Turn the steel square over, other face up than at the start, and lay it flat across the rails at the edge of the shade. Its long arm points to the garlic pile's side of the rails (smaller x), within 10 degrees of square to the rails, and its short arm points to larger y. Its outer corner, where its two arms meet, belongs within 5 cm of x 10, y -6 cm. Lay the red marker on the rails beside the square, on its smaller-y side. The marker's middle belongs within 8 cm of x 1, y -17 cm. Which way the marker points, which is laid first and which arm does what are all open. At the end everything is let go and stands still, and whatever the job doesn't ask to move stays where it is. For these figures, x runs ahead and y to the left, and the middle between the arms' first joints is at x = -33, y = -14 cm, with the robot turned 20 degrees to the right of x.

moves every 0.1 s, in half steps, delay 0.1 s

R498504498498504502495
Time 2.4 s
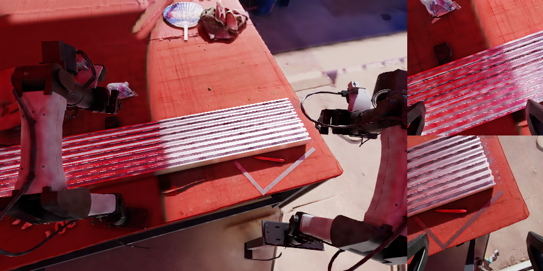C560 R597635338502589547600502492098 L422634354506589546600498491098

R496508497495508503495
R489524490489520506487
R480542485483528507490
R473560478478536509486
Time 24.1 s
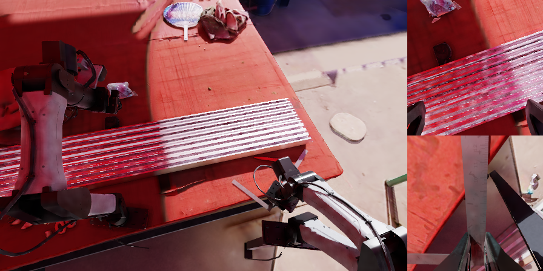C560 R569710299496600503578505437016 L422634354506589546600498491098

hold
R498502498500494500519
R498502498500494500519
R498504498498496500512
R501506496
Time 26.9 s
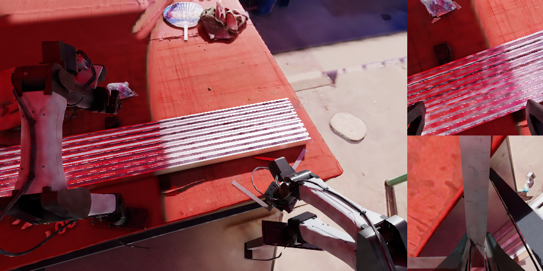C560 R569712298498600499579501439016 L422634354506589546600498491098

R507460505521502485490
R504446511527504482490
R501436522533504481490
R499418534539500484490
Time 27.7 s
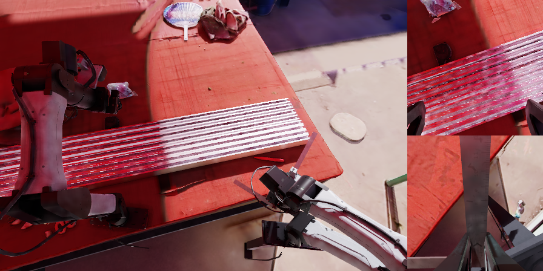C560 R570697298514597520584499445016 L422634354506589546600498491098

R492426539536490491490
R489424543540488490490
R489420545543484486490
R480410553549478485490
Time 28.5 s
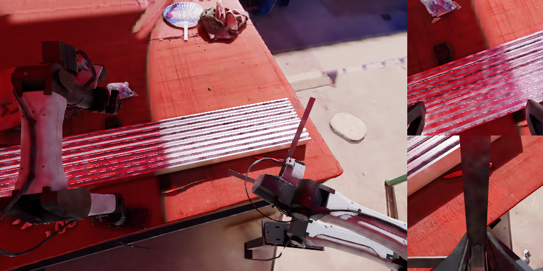C560 R564676309517578560595504468016 L422634354506589546600498491098

R468414562550470477490
R470414560550468475490
R471416558549468471490
R476424553546468465490
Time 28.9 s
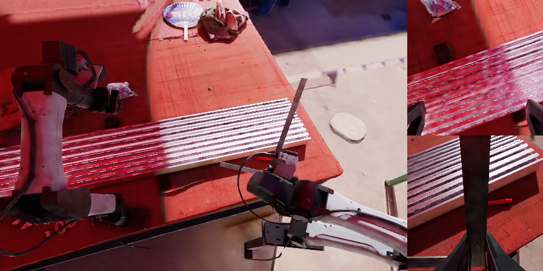C560 R558668318511563577598506481016 L422634354506589546600498491098

R482436550543468458490
R487446547540470452490 L510500502501500496500
R491452545538470449490 L519500505501500492500
R489458545537470447490 L541498510503500480494
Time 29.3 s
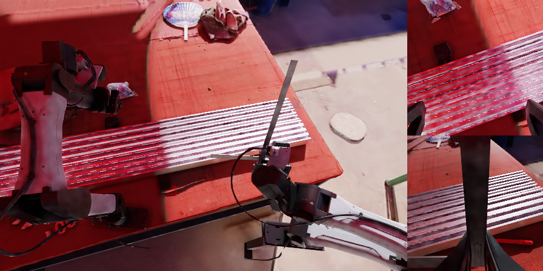C560 R548655328498537593600504501016 L423634354506589546600498491098

R483464544535470445490 L563496514503502468494
R471472540531466446490 L583496513501502458491
R464476539528464448490 L595496511499504451493
R467488527519470456490 L576498508496502459500
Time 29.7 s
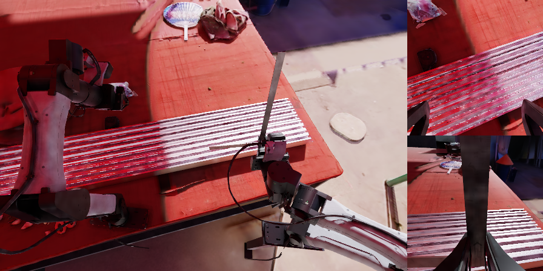C560 R546647336492515598599489510016 L431633356518586549598486489089

R461488526521468459490 L579496500492502458494
R455482531526464464490 L587492499491504454494
R462482522523470471490 L571496499492504462500
R456484523523466469490 L574496493488504460493
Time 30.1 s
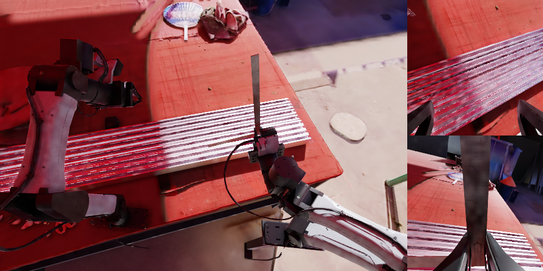C560 R543644342484506599595475517016 L441631357532582548595470487082

R451478529529462470490 L582492491485506455494
R462480522522470477490 L566492492487506464500
R454484519522466473490 L569490486482506461494
R452474523530462474490 L578488482480508458494
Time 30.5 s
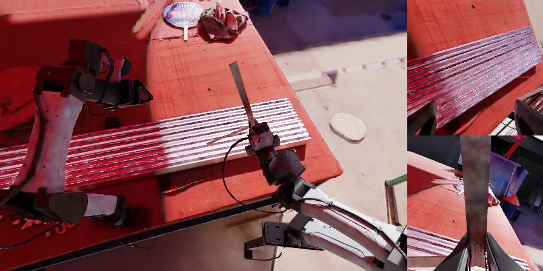C560 R539642347473497596589462524016 L452630356548576544587454485076

R449470530537460473490 L589482475475512454491
R443470528537456469490 L588480467471514451493
R441464525539454468490 L585476463467516450491
R442450523543452470490 L583472458467518452494
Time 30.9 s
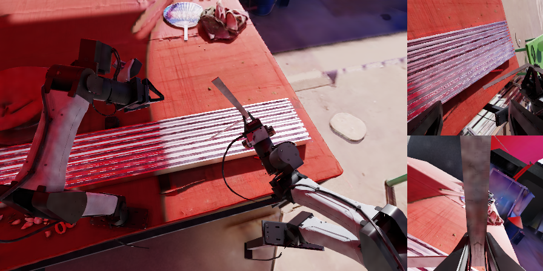C560 R533641354457487589580448531016 L465627353565568534575435486064

R442440521547452473490 L580472452465520454492
R445444518547452473490 L577470449462520458494
R447450514547452473490 L572470442460522459491
R451454513547454473490 L570470440457522461494
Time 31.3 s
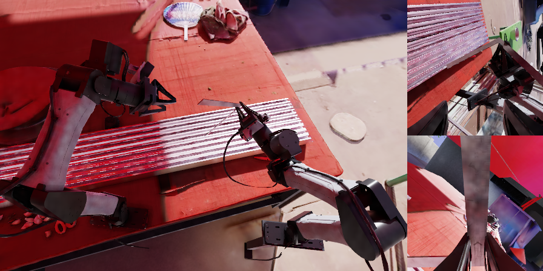C560 R527636360439477576567433534016 L476623346580557518559420491053

R456458509547454473490 L569470436457524465500
R460462508547456473490 L568472430455524467500
R472470500536466479490 L546480451465518476500
R477474494533470481490 L540482452465516480500
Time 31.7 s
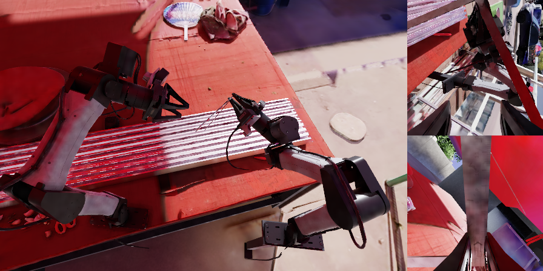C560 R522632364424472559553422532016 L486619338589546501546411497049

R481472495533472483490 L538480451470516483500
R486474500531476485490 L538484451470516483500
R492480501526480486490 L529486458474514488500
R494480497524482488490 L520486461475512490500
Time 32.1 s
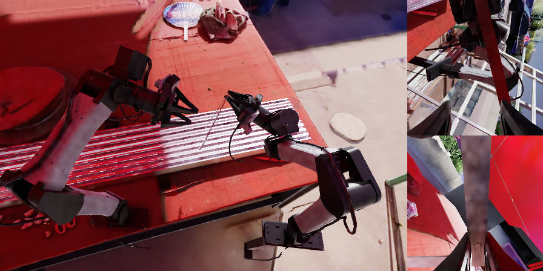C560 R518631365414472544542414528016 L493617332592538488539408507049

R496480499524484490490 L518484464481510491500
R498480500524486492490 L517486468483510489500
R500484500520488491490 L513488470485510492500
R500484502517488493490 L509488469485508492500
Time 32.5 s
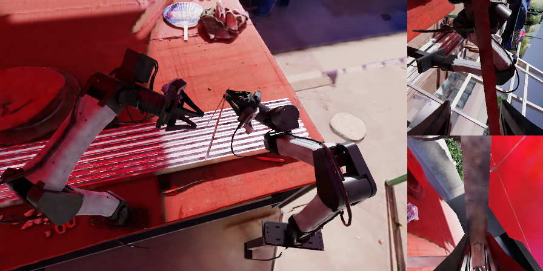C560 R517630365410473535537410525016 L497617328592534481537408513049

R502482502519490493490 L509486469487508492500
R501484504517490493490 L509486469487508494500
R504486503515492492490 L506486473489508494500
R504484503515494496490 L503488478493506495500
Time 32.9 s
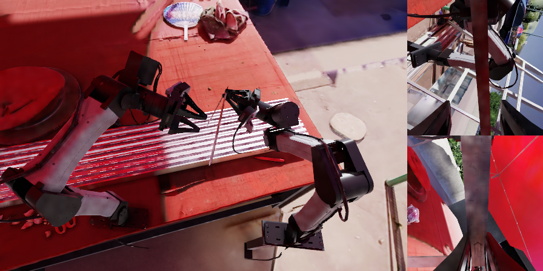C560 R516630365408474530534409523016 L498616326592532478535408516049

R504486503512496498490 L500490484495506495500
R505488505510498498490 L499492484497506495500
R507488505509500497490 L498492486497506495500
R507484505508500499490 L498492486497504495500
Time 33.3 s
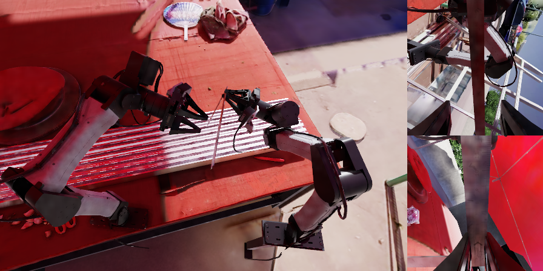C560 R516630365407474527532408521016 L499616325592531477535408517049

R507484505508500499490 L498492486497504495500
R507484505508500499490 L498492486497504495500
R507484505508500499490 L496492485497504495500
R507484505508500499490 L496490485497504495500
R507484505508500499490 L496490485499506496500
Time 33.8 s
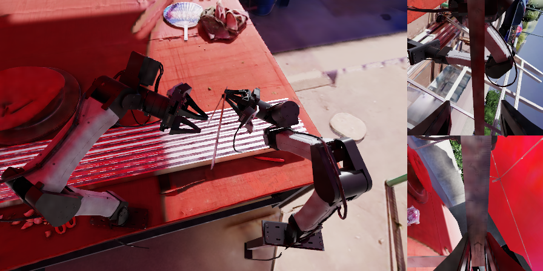C560 R516630365407474527532408521016 L499616325592531476535408518049

R507484505508500499490 L498490486499506494500
R505488505506500499490 L498490486499504494500
R504494503 L498490488499504494500
L496492485497504495500
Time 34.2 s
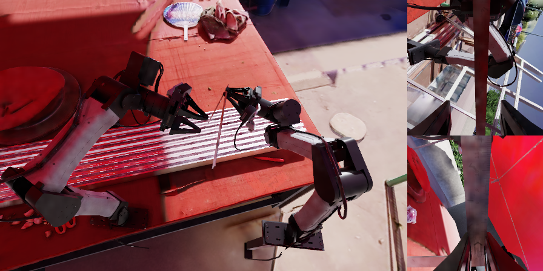C560 R516628365407474526532407519016 L499616325592531476535408518049

L496490485497504495500
L496490485499504496500
L496490485499504496500
L496490485499504496500
L496490485497504495500
L496490485497504495500
L498492488497504495500
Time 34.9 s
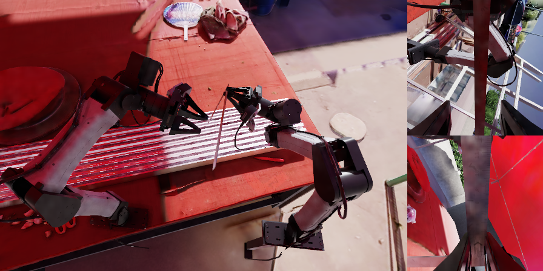C560 R517628365407474526531407518016 L499616325592530476535408517049

L498494490
L498496490
L498496490
L497496491
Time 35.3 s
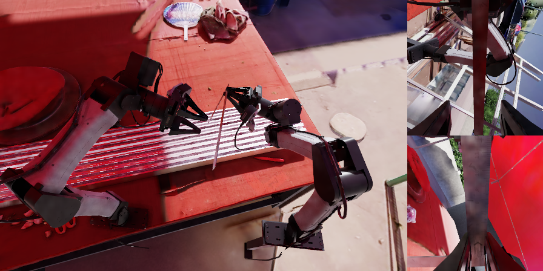C560 R517628365407474526531407518016 L499615325592530476534408518049

L499494492
L499494492
L508496487
L519498485500502498500
L534504479
